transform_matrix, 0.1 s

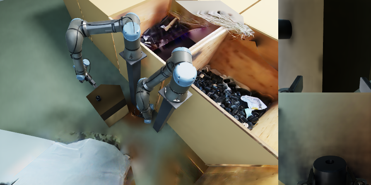R -11 -22 60, 21 -22 -95, -48 82 -30, 47. L -340 502 434, 13 -74 -67, -11 66 -75, 88. Camera -449 -400 1674, 31 38 -87, 78 -63 0
right matrix: -0.850 -0.481 0.213 -0.011 -0.521 0.825 -0.219 -0.022 -0.071 -0.297 -0.952 0.060; gripper: 0.047
left matrix: -0.986 -0.108 0.127 -0.340 -0.166 0.657 -0.735 0.502 -0.004 -0.746 -0.666 0.434; gripper: 0.088

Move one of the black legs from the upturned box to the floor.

right matrix: -0.851 -0.479 0.214 -0.011 -0.520 0.826 -0.219 -0.021 -0.072 -0.297 -0.952 0.056; gripper: 0.006
left matrix: -0.986 -0.108 0.127 -0.340 -0.166 0.657 -0.736 0.502 -0.004 -0.747 -0.665 0.434
